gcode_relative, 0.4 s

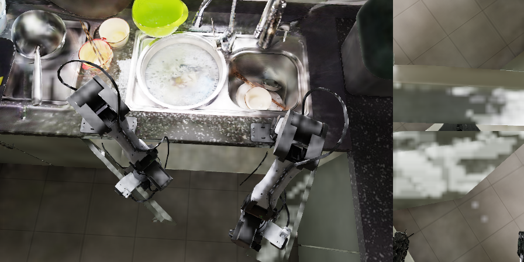R -345 -260 -41, -34 -39 -86, -84 53 9, 94. L -200 196 -74, -29 31 -90, 62 78 7, 0. Camera -349 -32 981, 33 2 -94, 6 -100 0

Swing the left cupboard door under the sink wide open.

T1 G91 G1 X1.0 Y-0.6 Z-1.9 A0.3 B-0.4 C0.3 S94.0
T2 G91 G1 X-29.3 Y77.2 Z-0.3 A14.4 B15.0 C-10.2 S0.0
